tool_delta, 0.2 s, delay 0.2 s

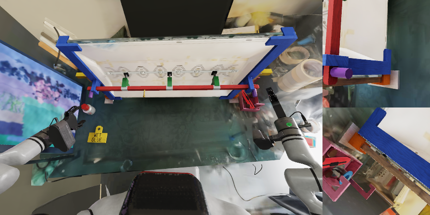R 426 530 250, 14 31 94, -63 -71 32, 29. L -415 571 183, 6 72 69, 1 69 -72, 65. Camera 750, -6 94 35, 100 6 0

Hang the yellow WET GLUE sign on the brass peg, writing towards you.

R502484491517519443499 L454573496440495503501
